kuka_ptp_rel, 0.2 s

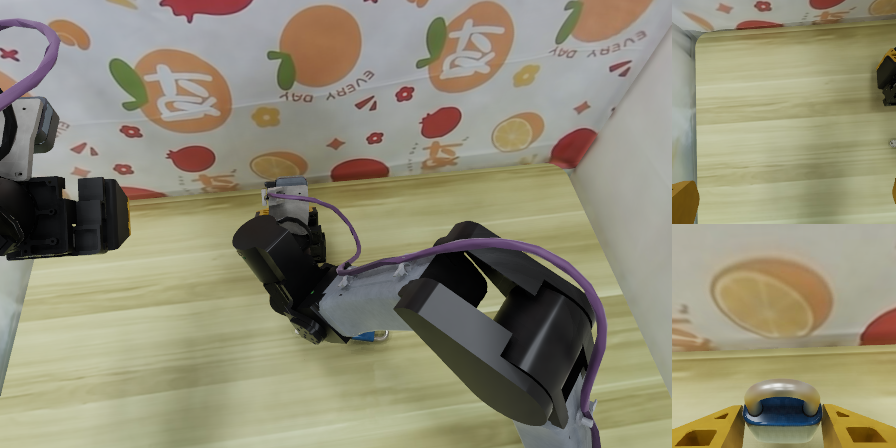R joints 47 121 63 29 42 23, 429 67 70, 93 2 -36, 0 -100 -4, 34. L joints 12 77 99 -82 6 12, 279 271 310, 50 1 -87, -2 -100 -2, 93. Camera 1 39 695, 54 -6 -84, -11 -99 0

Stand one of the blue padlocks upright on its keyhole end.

R: PTP_REL {A1 -0.04, A2 1.06, A3 0.33, A4 0.19, A5 0.10, A6 -0.01}
R: GRIP(24.2)
